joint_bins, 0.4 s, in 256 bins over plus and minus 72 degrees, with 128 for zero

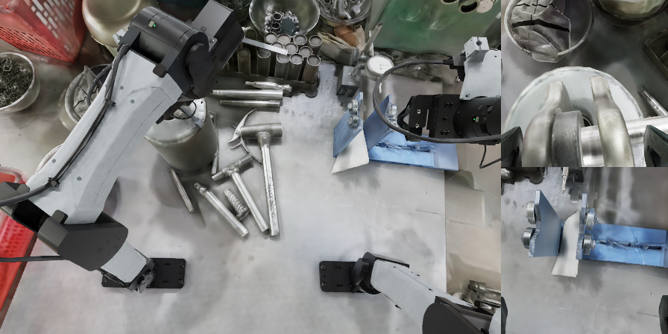R joints -12 76 97 -84 -7 -11, 274 -303 307, 46 2 -89, 1 -100 -2, 98. L joints -31 105 115 -93 -40 -78, 351 175 275, 41 50 -76, 76 -65 -2, 80. Camera 53 -2 730, 30 2 -95, 2 -100 -1

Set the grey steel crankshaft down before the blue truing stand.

128 128 128 128 128 128 255 128 128 127 128 128 128 45
